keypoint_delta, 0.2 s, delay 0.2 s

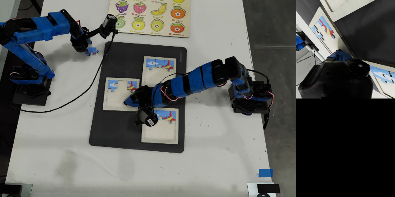R -43 673 217, -78 63 -5, 55 64 -53, 0. L -191 652 408, 7 100 4, -3 4 -100, 37. Camera 681, 2 94 33, 100 -2 0

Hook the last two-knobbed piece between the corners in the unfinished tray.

R507510498498498502503504498 L499502502500500504500501495
